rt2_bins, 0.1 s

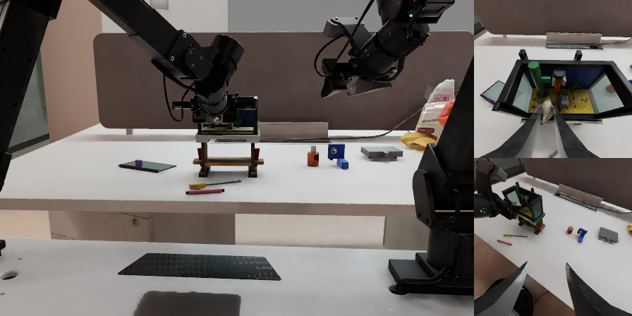R 324 -211 202, 70 42 -57, 52 -86 0, 59. L 451 31 129, 87 3 -50, 3 -100 0, 20. Camera -474 -85 264, 97 8 -23, 8 -100 0

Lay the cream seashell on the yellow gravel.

0 128 128 128 128 128 128 79 130 128 127 128 128 128 217
